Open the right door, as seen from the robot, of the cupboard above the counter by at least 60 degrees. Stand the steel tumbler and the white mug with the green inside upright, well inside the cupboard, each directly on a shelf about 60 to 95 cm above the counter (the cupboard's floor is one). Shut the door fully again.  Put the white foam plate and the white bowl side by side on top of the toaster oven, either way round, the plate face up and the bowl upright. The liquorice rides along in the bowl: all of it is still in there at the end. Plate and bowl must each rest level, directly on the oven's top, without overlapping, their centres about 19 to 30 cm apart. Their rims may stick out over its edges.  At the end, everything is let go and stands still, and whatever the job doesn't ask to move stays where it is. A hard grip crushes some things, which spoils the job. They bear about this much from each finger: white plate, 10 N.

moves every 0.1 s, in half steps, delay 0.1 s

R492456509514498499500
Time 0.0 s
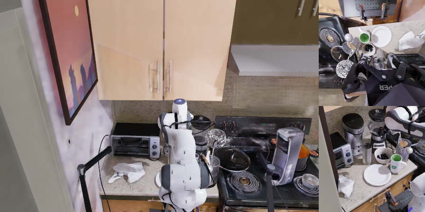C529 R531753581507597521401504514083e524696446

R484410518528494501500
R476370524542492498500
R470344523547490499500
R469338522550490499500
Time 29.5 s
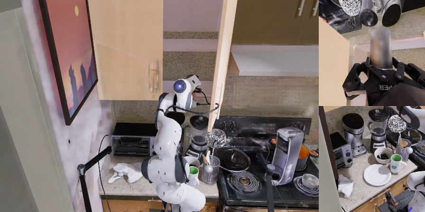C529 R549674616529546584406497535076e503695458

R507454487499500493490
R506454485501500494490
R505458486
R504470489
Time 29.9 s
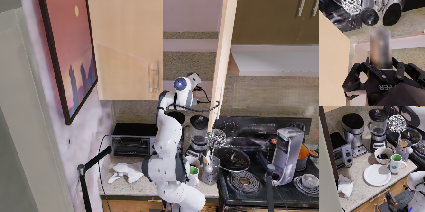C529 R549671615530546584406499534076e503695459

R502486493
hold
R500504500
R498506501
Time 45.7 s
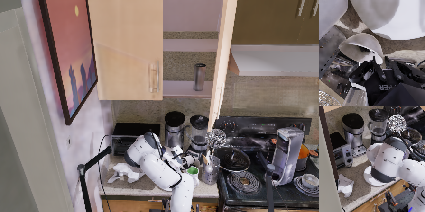C529 R541834620547573550414523546036e472717518

R501504517
R500498516
R497494512
R494494512
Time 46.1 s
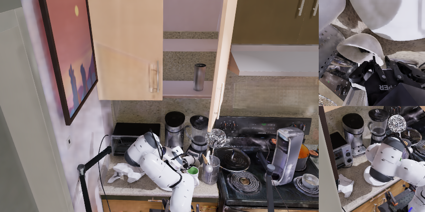C529 R542835621547573550415524546036e472718520

R493494511
R495492509
R496494508
R499494506
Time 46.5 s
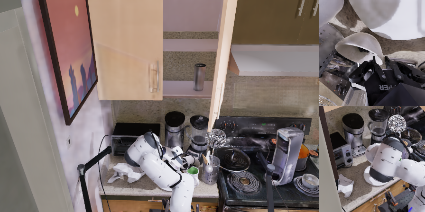C529 R541835622546572551414523546036e472719520

R501496504
R501496502
hold
hold
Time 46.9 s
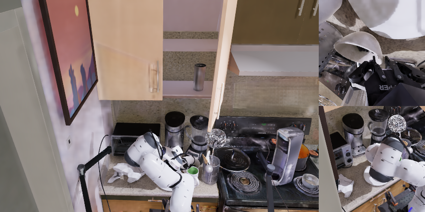C529 R541835623546572551414523545036e472719520

hold
R502498499500502500464
R502498499500502500464
R499500498498500501467
R499500498498500501476
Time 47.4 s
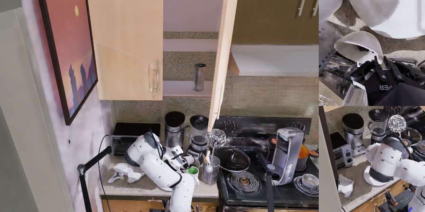C529 R541834623547572551414523546016e472719520

R499500498498500501484
R500500497498502501492
R500500497498500501492
R500500497498500501492
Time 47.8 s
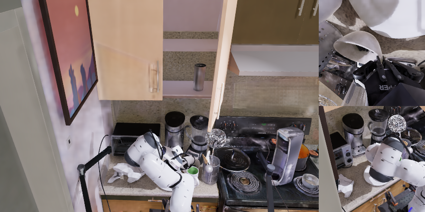C529 R541834623546572551414523546008e473718520

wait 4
R496476501
R491454505
R484414505500496500492
R474382505500488500492
R462360497500480500492
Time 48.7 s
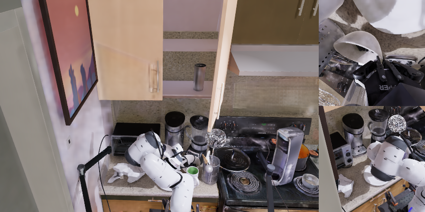C529 R541826624547572552414523546008e475713514

R456356486498476501492
R442364474495472504492
R428372470494470502492
R410382469494466502492
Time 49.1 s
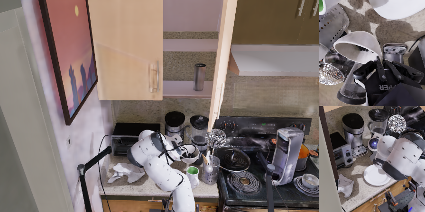C529 R535803623541571557410522537008e483701497

R397386472496464501492
R388388474500462500492
R383384475503462498492
R382380476505464496492
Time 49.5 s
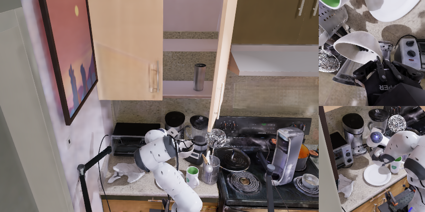C529 R520790619529574560404521520008e494694480

R381374474506464495492
R381366474508466497492
R414386484509476495492
R414378484510476497492
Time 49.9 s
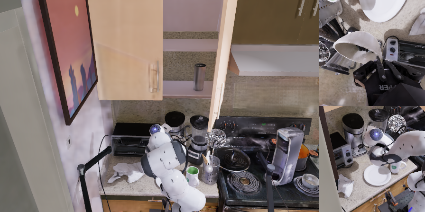C529 R505779615519575563402521504008e502692468

R407372482510474497492
R391358478509468498492
R412378482509476498492
R439404487510484500492
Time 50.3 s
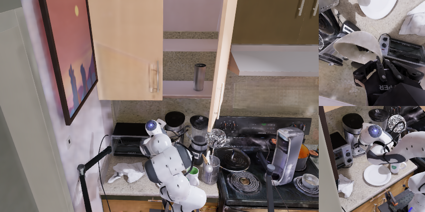C529 R493767613512575565403522493008e507693462

R468432492509490498492
R483448495507494499492
R485452497507494499492
R482452496508496501492
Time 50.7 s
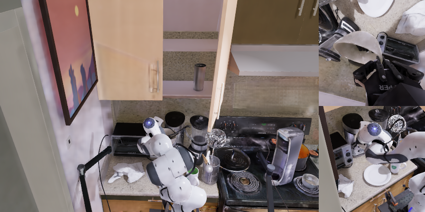C529 R491764613511575566403522491008e508693459

R482454496508496501492
R488466494506498501492
R493482495
R500494497
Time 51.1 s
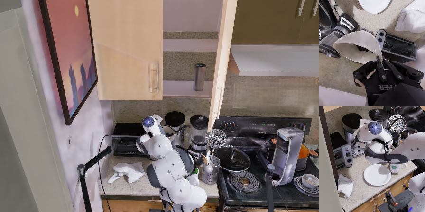C529 R488758612509572568403522490008e508694456

R503504500
R502506503
R502508503
R502506503
R501506504
R501506504
